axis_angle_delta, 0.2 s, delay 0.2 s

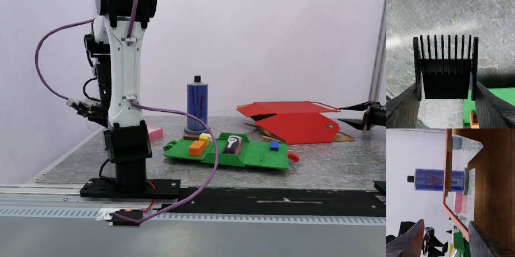R 464 -329 81, 69 73 0, 1 0 -100, 36. L 176 355 74, 0 -6 -100, 96 -27 2, 43. Camera -551 157 300, 96 4 -26, 4 -100 0

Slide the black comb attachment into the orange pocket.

right position: 0.0 0.0 0.0
left position: -0.1 -1.4 1.6; rotation: -0.12 -0.14 -0.98 23.8; gripper: 0.0
